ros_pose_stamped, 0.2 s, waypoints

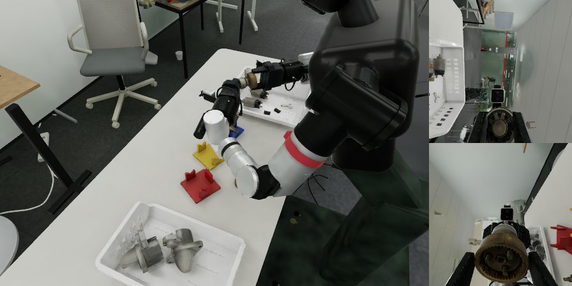R 302 -168 321, 68 73 0, -1 0 -100, 62. L 354 -109 313, 17 -98 6, 7 7 100, 28. Camera 41 691 913, 31 -61 -73, -89 -45 0
right_pose: {position: {x: 0.3019, y: -0.1681, z: 0.3208}, orientation: {x: -0.658, y: 0.260, z: -0.256, w: 0.659}}
right_gripper: {position: 0.0623}
left_pose: {position: {x: 0.3543, y: -0.1088, z: 0.3135}, orientation: {x: 0.681, y: 0.085, z: 0.031, w: 0.727}}
left_gripper: {position: 0.0277}

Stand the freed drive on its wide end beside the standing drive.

right_pose: {position: {x: 0.3020, y: -0.1682, z: 0.3203}, orientation: {x: -0.658, y: 0.261, z: -0.256, w: 0.659}}
right_gripper: {position: 0.0783}
left_pose: {position: {x: 0.3530, y: -0.1095, z: 0.3130}, orientation: {x: 0.680, y: 0.084, z: 0.029, w: 0.727}}
left_gripper: {position: 0.0000}
